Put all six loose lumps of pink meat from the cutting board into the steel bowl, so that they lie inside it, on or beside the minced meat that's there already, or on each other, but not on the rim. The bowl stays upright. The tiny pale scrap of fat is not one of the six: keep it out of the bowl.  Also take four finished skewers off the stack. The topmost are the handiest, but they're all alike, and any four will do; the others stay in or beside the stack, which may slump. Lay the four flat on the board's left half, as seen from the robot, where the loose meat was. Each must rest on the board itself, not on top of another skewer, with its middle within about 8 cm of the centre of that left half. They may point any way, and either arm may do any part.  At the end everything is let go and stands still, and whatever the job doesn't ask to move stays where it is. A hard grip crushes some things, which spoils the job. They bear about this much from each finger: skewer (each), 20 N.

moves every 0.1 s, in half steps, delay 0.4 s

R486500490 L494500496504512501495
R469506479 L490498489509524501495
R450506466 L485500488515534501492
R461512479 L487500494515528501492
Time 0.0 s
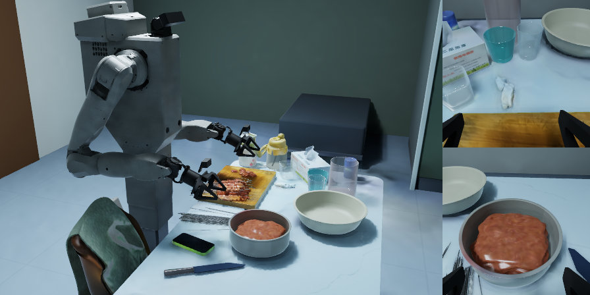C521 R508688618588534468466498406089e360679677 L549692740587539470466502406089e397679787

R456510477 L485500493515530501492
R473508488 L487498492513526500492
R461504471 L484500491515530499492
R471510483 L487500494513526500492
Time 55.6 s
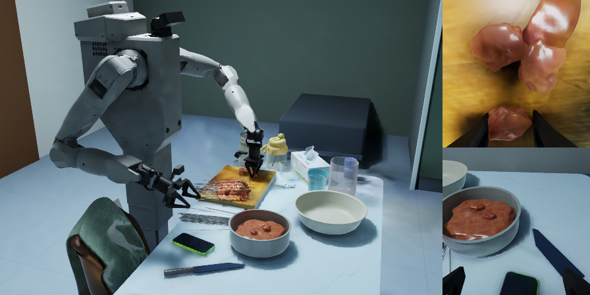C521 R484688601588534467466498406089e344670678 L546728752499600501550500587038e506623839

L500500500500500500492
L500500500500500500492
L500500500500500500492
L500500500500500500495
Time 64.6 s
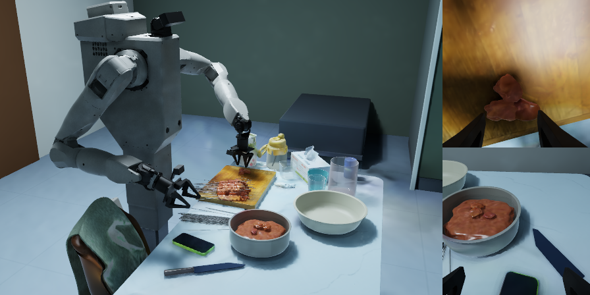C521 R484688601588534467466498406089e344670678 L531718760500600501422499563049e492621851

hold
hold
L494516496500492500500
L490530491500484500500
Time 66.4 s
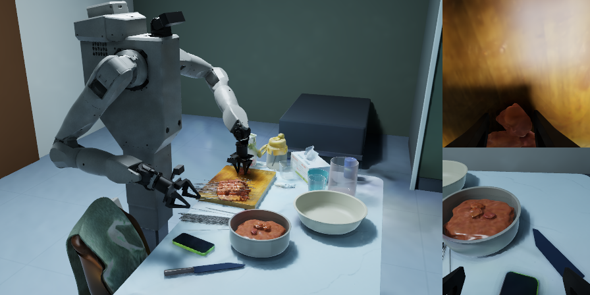C521 R484688601588534467466498406089e344670678 L531727757501600500417501556039e492627848

L501500502500500500492
L499500503500500500495
L498502501500500500495
L500476500500500500506
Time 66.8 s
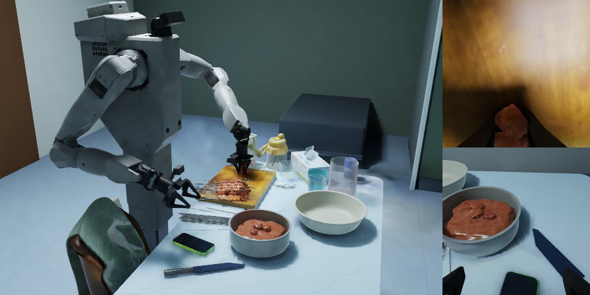C521 R484688601588534467466498406089e344670678 L531728757500600500417501556029e492627848

L500452500
L498442501
L509442501
L507466502
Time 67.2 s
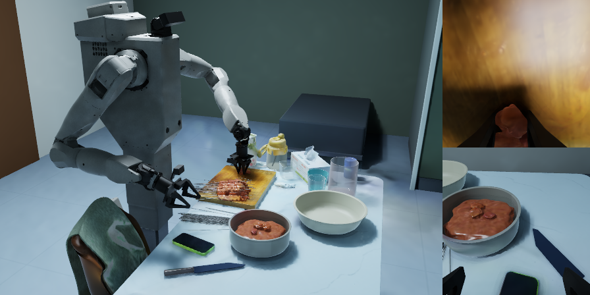C521 R484688601588534467466498406089e344670678 L531728757500600500417501556029e492626848

L501486502
hold
hold
hold
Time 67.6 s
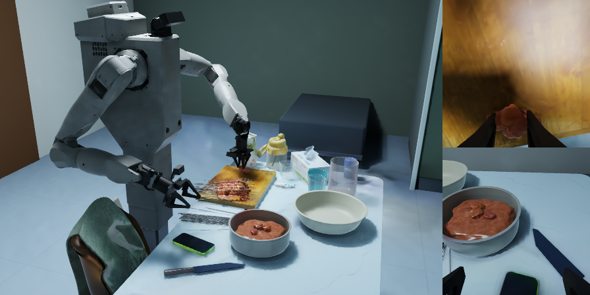C521 R484688601588534467466498406089e344670678 L530719757500600499418501557029e492623850

L501488485
L502476470501502502500
L510450429496508501500
L517430395494512500500
L522426366492512501500
L524434354492512501500
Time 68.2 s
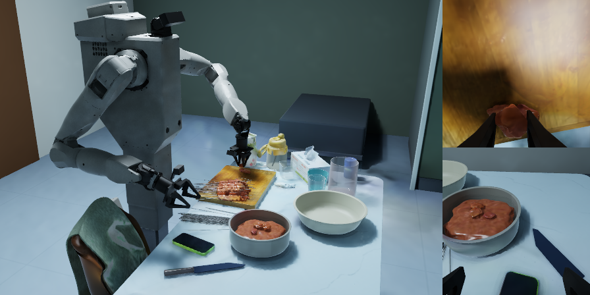C521 R484688601588534467466498406089e344670678 L530717757499600501417499556029e493622849

L522456349492512501500
L523472346494512500500e561562382
L520486343494512502500e559560370
L514494332495512504500e559556357
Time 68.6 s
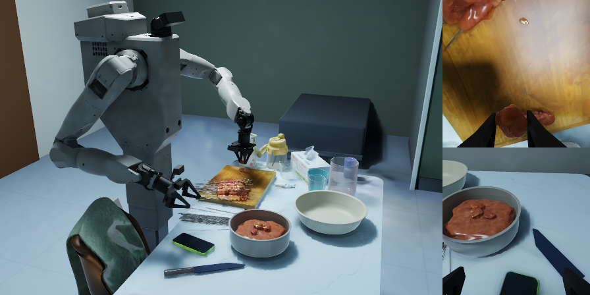C521 R484688601588534467466498406089e344670678 L532705739496600499421497561029e501628840

L516496319493514504500e562546341
L522492306492514503500e561538327
L524492297492514503500e557530315
L522494287492516503500e553522304
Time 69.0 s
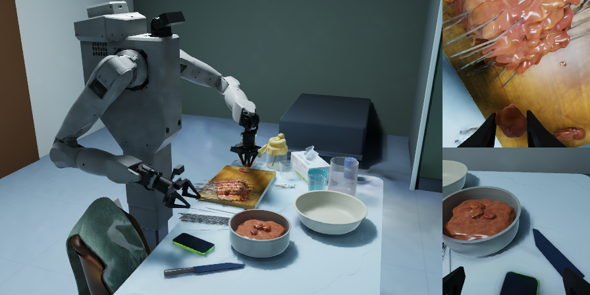C521 R484688601588534467466498406089e344670678 L536701715495600496425498566029e512637822

L521494279493516504500e546514294
L521492271493518504500e539504281
L522490262493518504500e529496270
L521490254493518504500e519488259
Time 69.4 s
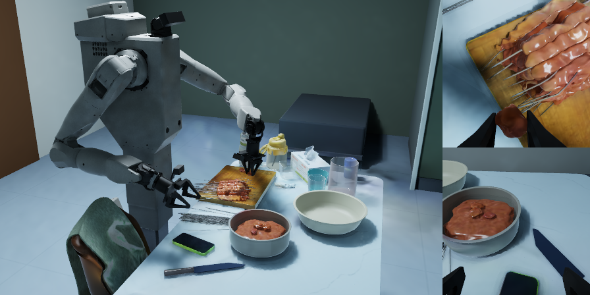C521 R484688601588534467466498406089e344670678 L539702692493600494429499570029e519642801

L521492246493518504500e505480249
L520494237493518504500e490472237
L519510240493518504500e472470233
L517526242493518504500e452468225
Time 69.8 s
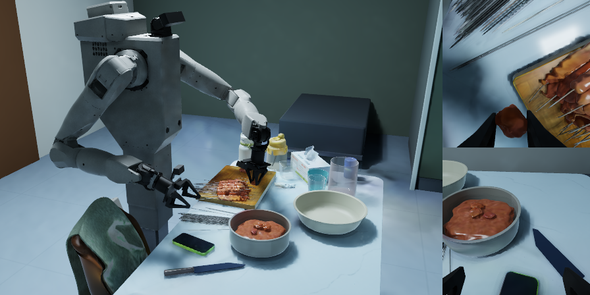C521 R484688601588534467466498406089e344670678 L542702668490599492433499574029e524644778

L512550270495514504500e438474244
L506572295494512502500e424480260
L499574331496510501500e426484297
L494572367496508501500e432488333
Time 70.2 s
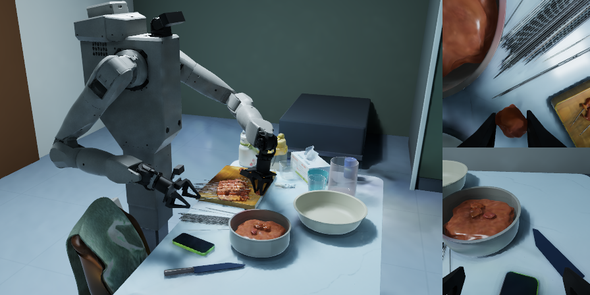C521 R484688601588534467466498406089e344670678 L546703646488599491437499578029e524643755

L490552402498506501514e445490377
L488532434498504501514e461492418
L490510463498502501509e481494458
L495496485
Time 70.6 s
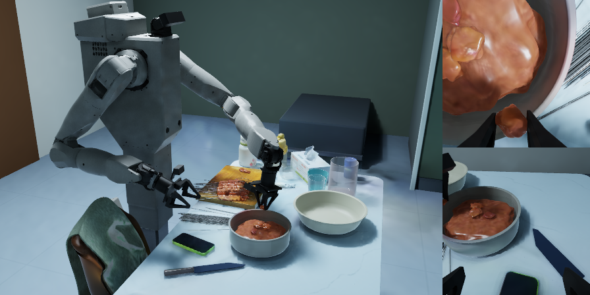C521 R484688601588534467466498406089e344670678 L548710627486599490440500580029e520642734

L509496501
L511498502
L509500501
L506498498
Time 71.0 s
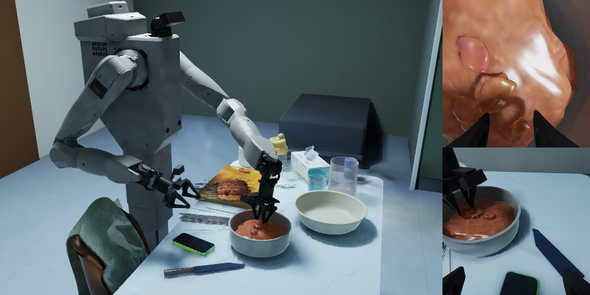C521 R484688601588534467466498406089e344670678 L545716616485598490442500582041e513641720

L501498497
hold
hold
hold
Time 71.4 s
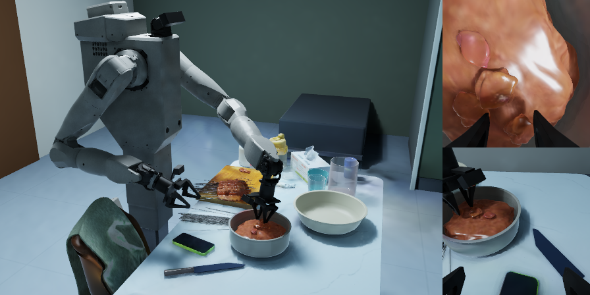C521 R484688601588534467466498406089e344670678 L546716617485598490442500581041e514641720

L499482509
L498466520
L501440559502506499512
L506424591501510497512
L507440631501518496507e563492647
L505460657501526496500e557492666
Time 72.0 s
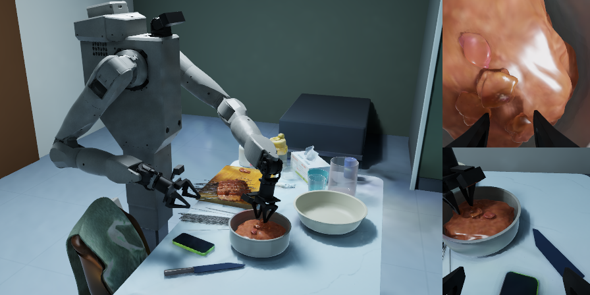C521 R484688601588534467466498406089e344670678 L546714617486598489442500582041e515641723

L498480680502534495500e548492682
L492490697502540495500e537488694
L489496713504544494500e528482706
L489498726504548492500e519474716
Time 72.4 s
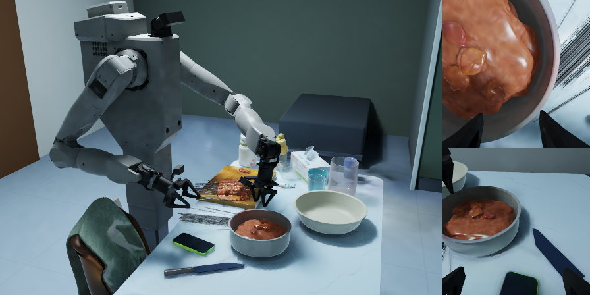C521 R484688601588534467466498406089e344670678 L546702629487599489448502586053e523639739

L487498739504550492500e508466726
L484500751504554492500e496458734
L484500761503556490500e484450742
L481498771501558491500e469444749
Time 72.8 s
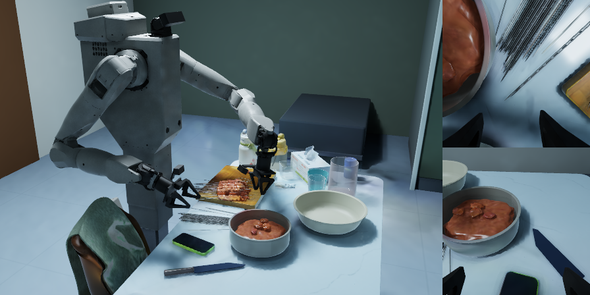C521 R484688601588534467466498406089e344670678 L545700651488599491463503593053e528638761

L480498780501560491500e452436755
L477496778501560491500e438432752
L478496744502552493500e441438717
L474498744502552495500e429436712
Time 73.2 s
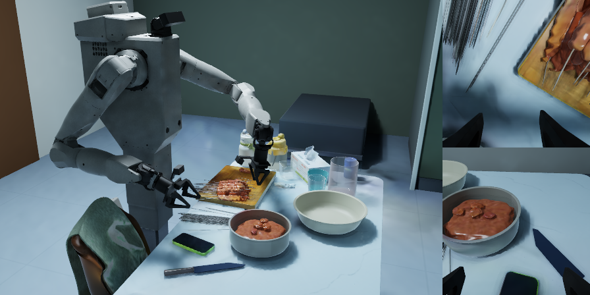C521 R484688601588534467466498406089e344670678 L544701674489599495482503598053e529635783

L474500708503544497500e434446677
L474504708504544494500e424444672
L476504671503536497500e434452639
L477516675503538497500e424452636
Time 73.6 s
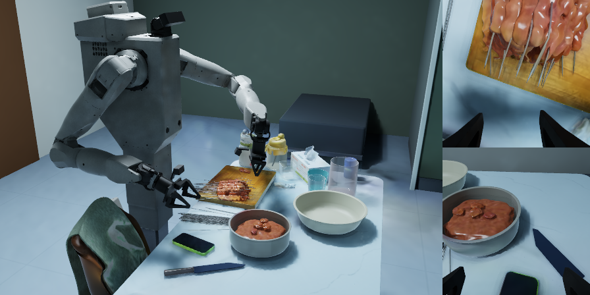C521 R484688601588534467466498406089e344670678 L545700697493600496501504600053e526629805

L481528680502540495500e415452633
L483548677504540494500e412456621
L480564676505542496500e412460608
L480574657506538498500e424468585
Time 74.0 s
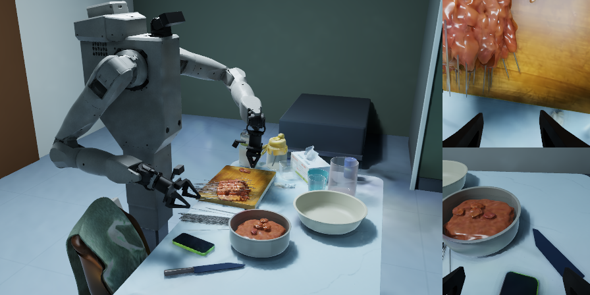C521 R484688601588534467466498406089e344670678 L542700721495600497521504598053e518623825

L481576636506532498500e439476563
L486554587506518500500
L495532546504508499500
L501510508
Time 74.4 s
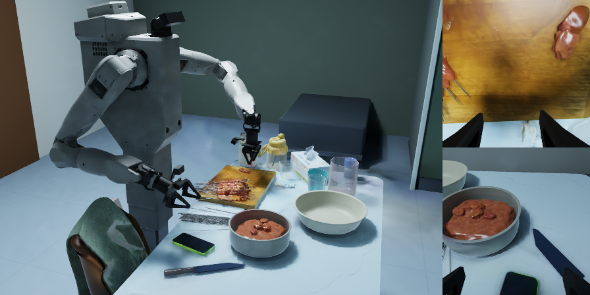C521 R484688601588534467466498406089e344670678 L541708746499600497545503589053e506617842

hold
hold
hold
L492516503
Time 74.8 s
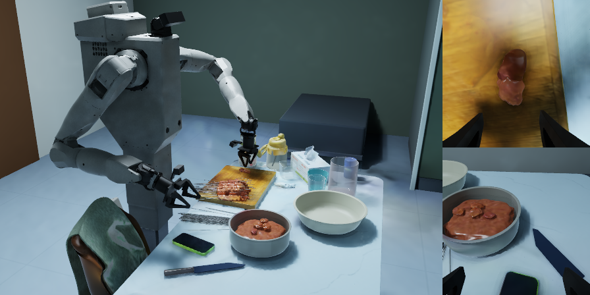C521 R484688601588534467466498406089e344670678 L539718762499600501556500583053e498614850

L487532505
L489542504
L489546504
L495534498
L499522496
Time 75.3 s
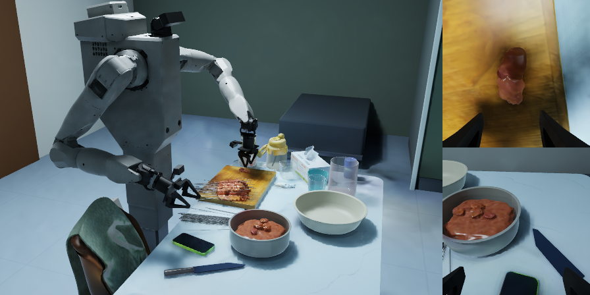C521 R484688601588534467466498406089e344670678 L539719762500600500556500583053e498614849

L499514498
L499512498
L499508498500500500495
L499506498500500500495
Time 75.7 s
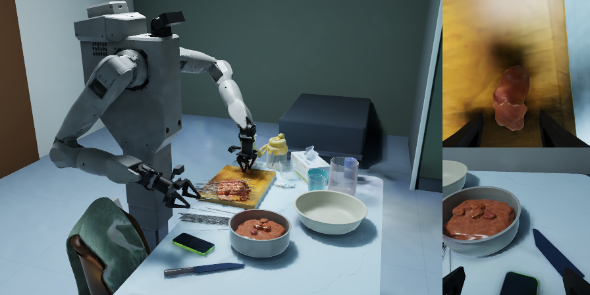C521 R484688601588534467466498406089e344670678 L537726763500600501556500583053e498617848

L499504498498500501492
L500504500498500501492
L501502502500500500492
L501502502502500499492
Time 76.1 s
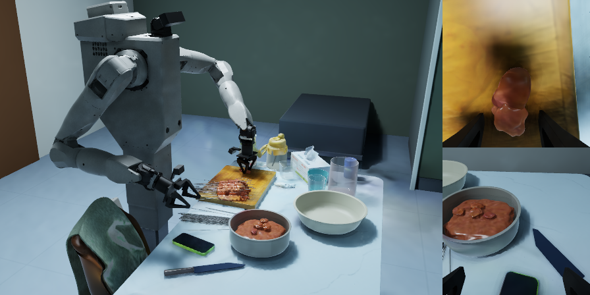C521 R484688601588534467466498406089e344670678 L537727763500600501556500583050e498618848

L498502501500500500492
L500502500500500500492
L498500501500500500492
L500500500500500500492
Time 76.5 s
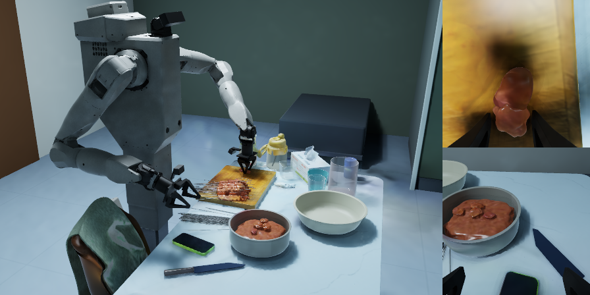C521 R484688601588534467466498406089e344670678 L537728763500600500556500583037e498618848

L500500500500500500492
L499500498500500500492
L499500498500500500495
L499500498500500500495
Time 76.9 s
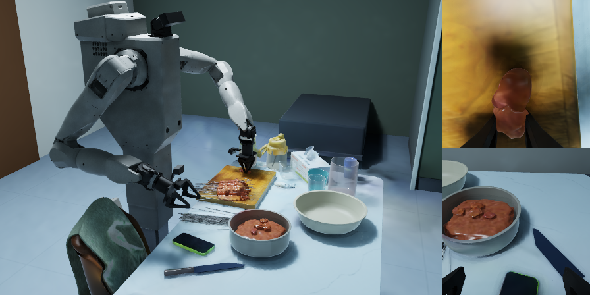C521 R484688601588534467466498406089e344670678 L537728763500600500556500583024e498618848

L499476498500500500506
L499450498
L498442501
L513442506
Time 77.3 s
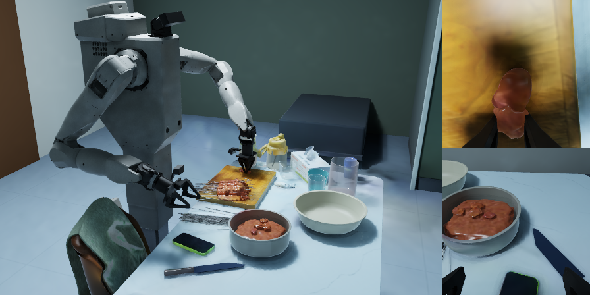C521 R484688601588534467466498406089e344670678 L537728763500600500556500583023e498618848

L509466508
L504488507
L501496502
hold
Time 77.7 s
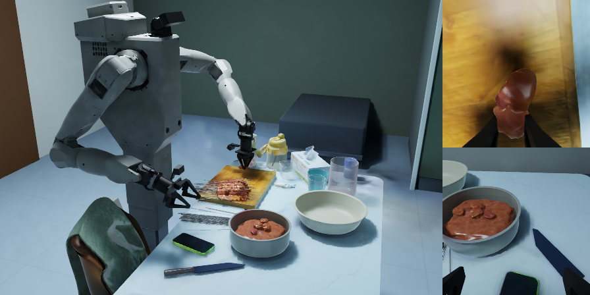C521 R484688601588534467466498406089e344670678 L536721761499600499556501583023e498615849

hold
L498488488501496502500
L498476471501490502500
L500452432498478505500
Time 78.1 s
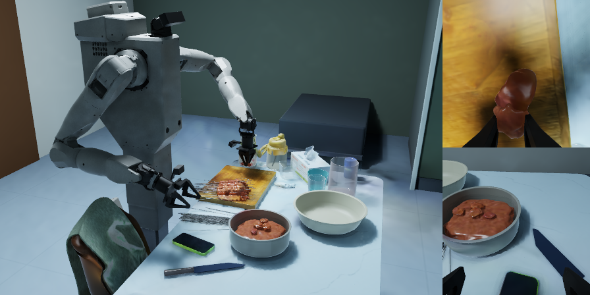C521 R484688601588534467466498406089e344670678 L537718762500600500556500583023e497614850

L503430398496468506500
L503428368494466506500
L501438360496466508500
L499460361496468508500
L499480405497482503500
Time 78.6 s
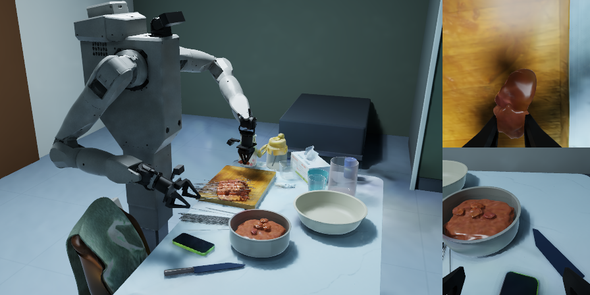C521 R484688601588534467466498406089e344670678 L536712757495600502544500590023e500615847

L502488413499482503500
L501494447501484504500
L503498423499482504500
L499496430497488503500
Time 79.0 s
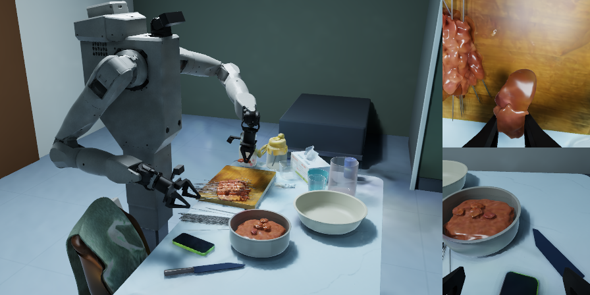C521 R484688601588534467466498406089e344670678 L535701730491600497522505597023e512620834

L500496401498482505500e524546422
L498498376498472507500e529554399
L496504353499464509500e531558375
L481506335498466511500e530556359
